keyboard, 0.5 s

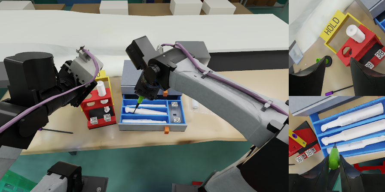R 7 432 364, -7 82 57, 91 28 -30, 17. L -197 356 336, 18 42 89, 74 54 -41, 42. Camera 628, 2 77 64, 100 -2 0

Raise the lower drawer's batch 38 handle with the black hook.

R> d8 f4 s6 i2 e2 j2 x17 L> d26 f33 s4 i6 e14 j13
